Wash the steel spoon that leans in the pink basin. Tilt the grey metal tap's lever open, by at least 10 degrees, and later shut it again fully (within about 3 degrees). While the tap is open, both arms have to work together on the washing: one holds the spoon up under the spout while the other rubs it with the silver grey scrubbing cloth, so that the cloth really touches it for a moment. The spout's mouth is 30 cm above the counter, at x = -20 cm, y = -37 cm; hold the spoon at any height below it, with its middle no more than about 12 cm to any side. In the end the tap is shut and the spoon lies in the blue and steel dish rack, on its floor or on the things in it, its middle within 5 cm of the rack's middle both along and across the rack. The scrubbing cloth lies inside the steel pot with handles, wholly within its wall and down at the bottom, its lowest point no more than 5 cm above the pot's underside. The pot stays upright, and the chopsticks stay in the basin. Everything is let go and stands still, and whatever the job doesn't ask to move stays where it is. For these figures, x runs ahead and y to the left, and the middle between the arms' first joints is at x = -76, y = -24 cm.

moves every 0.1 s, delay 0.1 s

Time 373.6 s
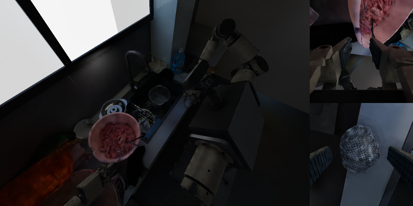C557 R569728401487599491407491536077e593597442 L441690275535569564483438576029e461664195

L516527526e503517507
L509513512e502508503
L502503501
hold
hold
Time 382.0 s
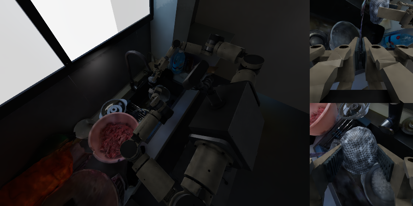C557 R490688431444569455474537589045e598643464 L500685401504565576543430558003e469646285

hold
R498503497
R496507493
R496508490
R497507489
R500503489
R502501488
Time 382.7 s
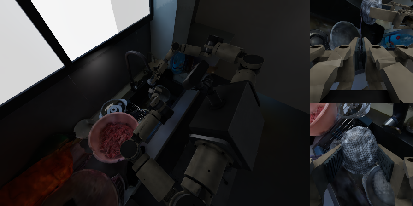C557 R489691426444569455475537589045e596645462 L500685401504565576543430558003e469646285

R499503497
R495506505
R494506507
R494505508
R495505508
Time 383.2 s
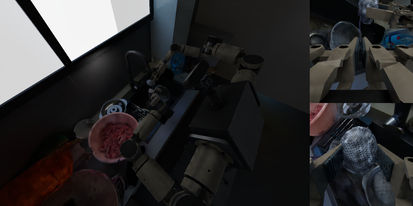C557 R487693428444569455474537589045e595646461 L500685401504565575542431558004e469646285

R496505506
R500500499
R504496492
R506496490
R506496490
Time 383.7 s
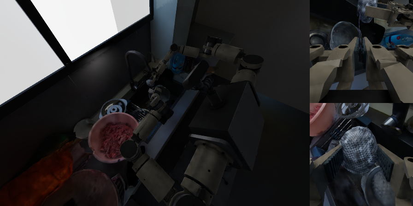C557 R487693427444569455475537589045e595646461 L500685401504565575543431558004e469646285

R503497495
R501502502
R501506506
R501505505
R500504505
